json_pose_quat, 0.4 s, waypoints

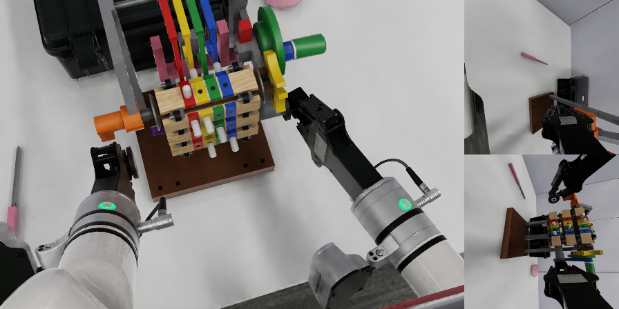R 373 -84 168, 95 27 -17, 17 0 99, 17. L 352 128 174, 62 -8 -78, 78 1 62, 19. Camera 110 69 822, 32 -9 -94, -27 -96 0
{"right": {"position": [0.373, -0.084, 0.168], "rotation": [0.377, 0.473, 0.600, 0.524], "gripper": 0.017}, "left": {"position": [0.352, 0.128, 0.174], "rotation": [0.259, 0.673, 0.661, 0.207], "gripper": 0.019}}

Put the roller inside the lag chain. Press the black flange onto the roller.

{"right": {"position": [0.373, -0.067, 0.169], "rotation": [0.374, 0.471, 0.599, 0.529], "gripper": 0.003}, "left": {"gripper": 0.005}}
